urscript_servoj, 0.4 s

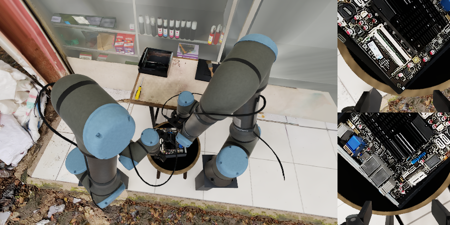R joints -35 -109 -150 -11 92 -87, 279 -123 -71, -4 3 -100, 62 79 0, 87. L joints -133 -109 -158 -2 91 -5, 106 26 -71, 4 -4 -100, -62 -78 0, 88. Camera -173 -46 968, 47 0 -89, 1 -100 1
servoj([-0.6108, -1.9086, -2.6216, -0.1912, 1.5980, -1.5178]) # right
rq_move(1) # right
servoj([-2.3266, -1.8977, -2.7572, -0.0290, 1.5838, -0.0864]) # left
rq_move(0) # left

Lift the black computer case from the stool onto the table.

servoj([-0.6220, -2.0311, -2.6215, -0.0706, 1.5974, -1.5286]) # right
servoj([-2.3282, -2.0606, -2.7563, 0.1326, 1.5852, -0.0880]) # left
rq_move(1) # left
